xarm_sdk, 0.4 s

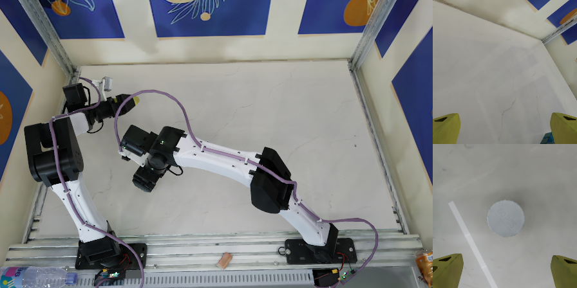R 213 187 124, 15 35 -92, 89 -45 -3, 68. L 486 272 123, 55 -78 -29, -43 -56 71, 69. Camera -178 -11 956, 50 0 -86, -2 -100 -2
right.set_servo_cartesian([213.2, 186.9, 123.7, -178.4, -22.4, 62.5])
right.set_gripper_position(625)
left.set_servo_cartesian([486.3, 272.3, 123.5, 112.3, -40.2, 20.6])
left.set_gripper_position(632)

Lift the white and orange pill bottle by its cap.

right.set_servo_cartesian([219.5, 196.0, 118.3, -180.0, -22.7, 60.4])
right.set_gripper_position(620)
left.set_servo_cartesian([489.1, 273.4, 129.4, 111.5, -42.4, 21.2])
left.set_gripper_position(639)
